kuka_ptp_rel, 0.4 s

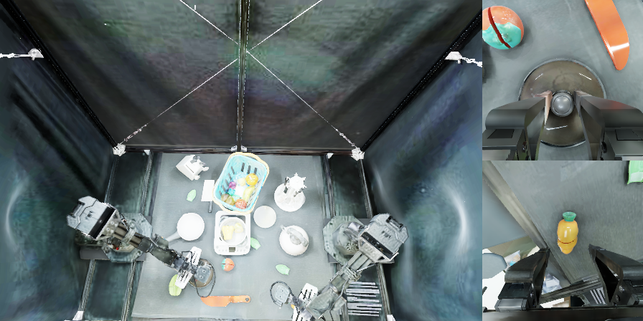R joints 47 6 27 0 56 74, -256 -244 67, 1 0 -100, 90 -43 1, 54. L joints -24 0 50 5 10 -6, -139 147 29, -19 -44 -88, -92 39 1, 24. Camera -211 11 1255, 43 -2 -90, 1 -100 2

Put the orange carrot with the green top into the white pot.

R: PTP_REL {A1 0.35, A2 1.18, A3 0.92, A4 0.00, A5 -2.30, A6 1.97}
R: GRIP(54.5)
L: GRIP(14.2)
